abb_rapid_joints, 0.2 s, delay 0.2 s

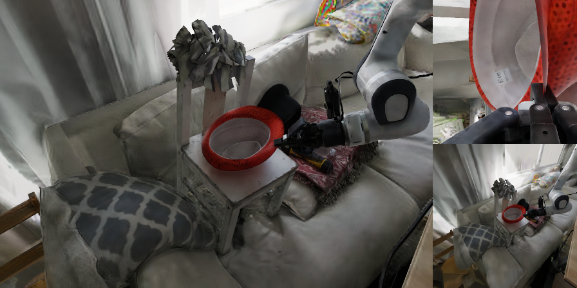R joints -23 42 7 -139 127 110 84, 523 52 314, 77 56 -29, -21 -19 -96, 3. Camera 250 559 828, 53 -51 -67, -73 -68 -6
MoveAbsJ [-23.1,41.9,7.3,-138.9,127.4,110.2,83.7], vmax, fine, tool0;
g_MoveTo 2.8;

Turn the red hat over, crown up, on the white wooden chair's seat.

MoveAbsJ [-24.1,36.5,1.3,-149.7,120.6,97.7,50.4], vmax, fine, tool0;
g_MoveTo 0.0;
